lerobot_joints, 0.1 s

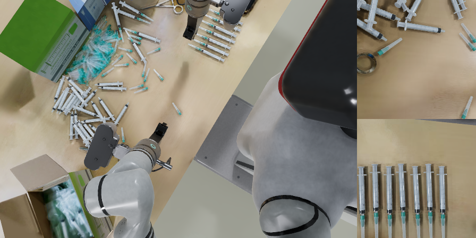R joints 73 79 -152 -89 -94 -70 65, 303 -127 87, 0 1 -100, -9 100 1, 13. L joints -17 -95 99 119 118 102 -230, 227 166 97, 3 -31 -95, 8 -95 31, 18. Camera 182 154 754, 4 -8 -100, -85 -53 1
{"right_j1.pos": 73.2, "right_j2.pos": 79.3, "right_j3.pos": -152.4, "right_j4.pos": -89.3, "right_j5.pos": -93.5, "right_j6.pos": -70.0, "right_j7.pos": 64.9, "right_grip.pos": 20, "left_j1.pos": -17.0, "left_j2.pos": -94.6, "left_j3.pos": 99.0, "left_j4.pos": 118.8, "left_j5.pos": 118.4, "left_j6.pos": 102.2, "left_j7.pos": -230.4, "left_grip.pos": 28}

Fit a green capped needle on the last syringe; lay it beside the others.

{"right_j1.pos": 74.7, "right_j2.pos": 79.5, "right_j3.pos": -152.2, "right_j4.pos": -89.2, "right_j5.pos": -93.2, "right_j6.pos": -70.9, "right_j7.pos": 65.7, "right_grip.pos": 19, "left_j1.pos": -17.0, "left_j2.pos": -94.6, "left_j3.pos": 99.0, "left_j4.pos": 118.8, "left_j5.pos": 118.4, "left_j6.pos": 102.2, "left_j7.pos": -230.4, "left_grip.pos": 27}
